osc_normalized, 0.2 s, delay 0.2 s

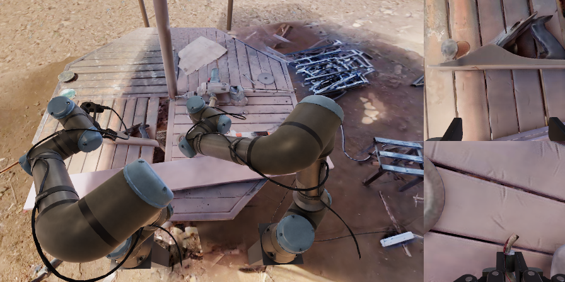R 476 -19 39, 4 -17 -98, 28 -94 18, 13. L 423 442 179, 25 -3 -97, -11 -99 0, 87. Camera -134 -19 1030, 53 -1 -85, -3 -100 0

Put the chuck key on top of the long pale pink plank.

[-0.236, -0.028, 0.173, 0.000, 0.000, 0.000, 1.00, 0.000, 0.000, 0.000, 0.000, 0.000, 0.000, -1.00]
